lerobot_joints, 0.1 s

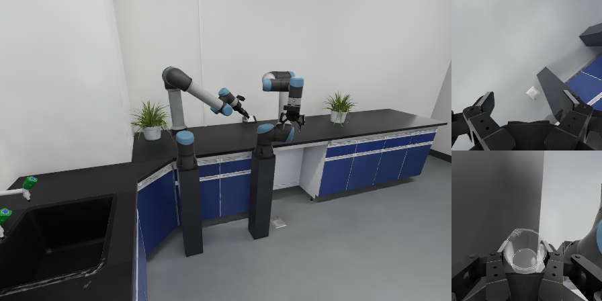R joints -83 -93 128 -170 -90 0, -199 227 273, -9 70 -71, 99 12 0, 42. L joints -204 -117 116 -90 -90 19, 329 299 316, 1 -1 -100, -68 -74 0, 85. Camera 1490 -500 757, -87 29 -39, 31 95 0
{"right_j1.pos": -83.5, "right_j2.pos": -92.6, "right_j3.pos": 127.7, "right_j4.pos": -170.0, "right_j5.pos": -89.7, "right_j6.pos": -0.2, "right_grip.pos": 49, "left_j1.pos": -204.1, "left_j2.pos": -117.2, "left_j3.pos": 116.4, "left_j4.pos": -90.1, "left_j5.pos": -90.5, "left_j6.pos": 18.6, "left_grip.pos": 100}

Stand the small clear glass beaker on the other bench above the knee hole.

{"right_j1.pos": -82.2, "right_j2.pos": -77.4, "right_j3.pos": 108.0, "right_j4.pos": -165.6, "right_j5.pos": -90.0, "right_j6.pos": 0.1, "right_grip.pos": 2, "left_j1.pos": -204.1, "left_j2.pos": -117.2, "left_j3.pos": 116.4, "left_j4.pos": -90.1, "left_j5.pos": -90.5, "left_j6.pos": 18.6, "left_grip.pos": 100}
